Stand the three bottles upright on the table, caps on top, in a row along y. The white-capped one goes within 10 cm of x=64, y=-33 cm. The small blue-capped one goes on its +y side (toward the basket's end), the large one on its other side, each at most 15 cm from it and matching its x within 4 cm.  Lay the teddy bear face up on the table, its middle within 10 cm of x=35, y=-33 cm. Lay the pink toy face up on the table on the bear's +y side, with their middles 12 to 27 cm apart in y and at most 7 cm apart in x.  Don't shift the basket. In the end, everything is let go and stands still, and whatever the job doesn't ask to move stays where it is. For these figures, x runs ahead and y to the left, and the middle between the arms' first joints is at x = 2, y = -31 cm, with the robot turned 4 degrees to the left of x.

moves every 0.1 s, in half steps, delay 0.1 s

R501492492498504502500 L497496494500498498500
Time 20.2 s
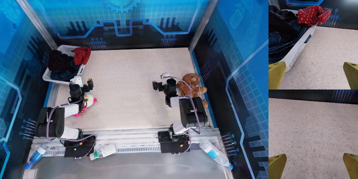C563 R545727386482546587598499520093 L404716381487529595599494516093

R503482483495506505500 L492494487497494496500
R507464462490514510500 L481486471496488489500
R515444447486522513500 L471472454497480482500
R523442435481528516500 L459466442496474478500
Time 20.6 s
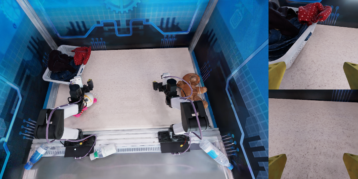C563 R545723383483548586598502518093 L404715379487531594598492517093

R531456427475532517500 L447478434491468475500
R538468428469534518500 L440498430485466474500
R540466428469534520500 L442512425483464473500
R544462427471534521500 L443516423482464471500
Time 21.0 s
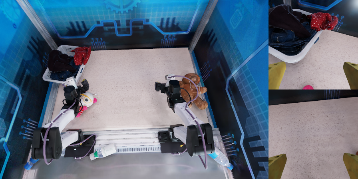C563 R549713372489554584599513504093 L397707370479533592593479529093

R547462424471534521500 L443516423482464471500
R553464423471536521500 L443516423484464470500
R553468421471536521500 L445514423484466470500
R552470419471536521500 L450510426488466470500
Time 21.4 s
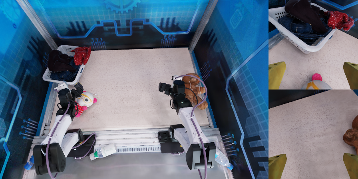C563 R555706363496562579596523487093 L389708359469542585583470546093

R550470416472536523500 L457506429490468469500
R545470414474536523500 L461500432494470469494
R541472413476534525500 L464494433497472470494
R539478412476534527500 L466488435499472470494
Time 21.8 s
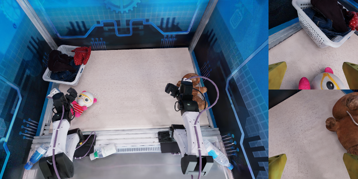C563 R564700352505570572589529466093 L380711348460552576569462562088

R538482410477536529500 L470486436499472470500
R537486410479536528500 L472488436501472469495
R532488409481534528500 L474490436501472469500
R528492409483536528500 L476492435501472471495
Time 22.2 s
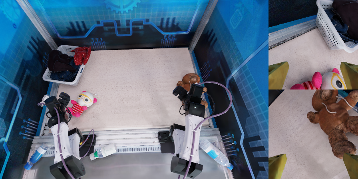C563 R574698340512577562574534442093 L373711337454559567550455574082

R525494412483534528500 L478490437501474471500
R521498415484532525500 L480488436503474471495
R520498417486532525500 L482488436503472473500
R516502422486530525500 L485488438503474473500
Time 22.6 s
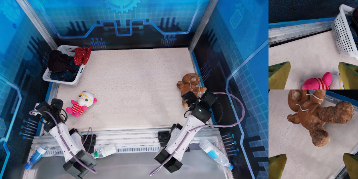C563 R582697328519582554554537424093 L368712327451565558532452582077

R515506426486528525500 L487490439504474475500
R516508430490526524500 L487488439506474475494
R516508430492526522500 L489492441504476475494
R514508432495526519500 L491494441502478475500
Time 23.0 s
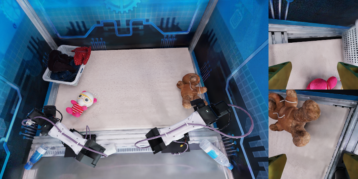C563 R591700313522589540525535410093 L362712314449572547504448585070

R515508436497524519500 L492496443502478477500
R515510438499524516500 L494494442502478477500
R517510438501526516500 L494494442504478479500
R518510440503526514500 L493494440504478479500
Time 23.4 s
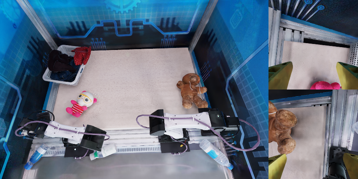C563 R596703302522592533504533406093 L359714304450578538484448584070

R520510440504528511500 L495496440504478479500
R521512439504528511500 L499496441505478481500
R525512436506528509500 L502496443505478481500
R531514435505530507500 L501496441505476483500
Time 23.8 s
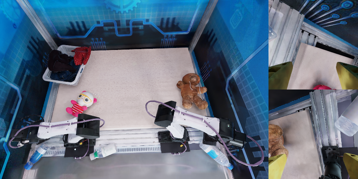C563 R600708290519594529479533408093 L357716290454584529460452578070

R534512431503530506500 L501496441505476483500
R538510430503530504500 L501498439505474483500
R537508426500532502500 L501498441507474482500
R537512424501534504500 L501500439507474482500
